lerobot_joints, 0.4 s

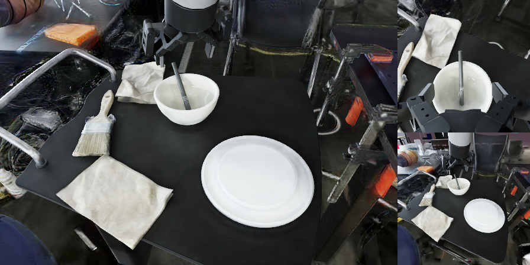R joints -183 -63 122 -162 -114 59, 540 5 142, 18 -42 -89, -90 -43 2, 85. Camera 457 457 393, 10 -71 -70, -99 -12 -1
{"j1.pos": -182.9, "j2.pos": -63.2, "j3.pos": 122.4, "j4.pos": -161.9, "j5.pos": -114.2, "j6.pos": 58.6, "grip.pos": 100}

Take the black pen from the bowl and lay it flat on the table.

{"j1.pos": -181.2, "j2.pos": -59.1, "j3.pos": 123.1, "j4.pos": -167.0, "j5.pos": -116.2, "j6.pos": 61.8, "grip.pos": 100}
